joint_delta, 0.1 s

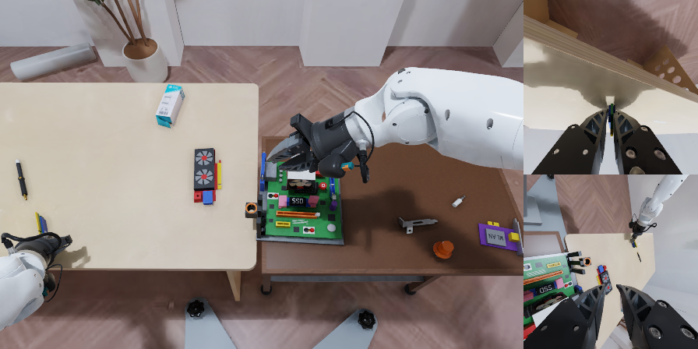R joints 27 -62 -44 -88 14 -40 13, 455 49 257, -2 75 -67, 15 66 74, 21. L joints -12 0 64 -89 69 10 -16, 357 602 15, 62 35 -70, -50 87 0, 9. Camera 85 64 814, 51 3 -86, 5 -100 0

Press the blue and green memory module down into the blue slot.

R500500500500500500500499 L500501500499501500499491
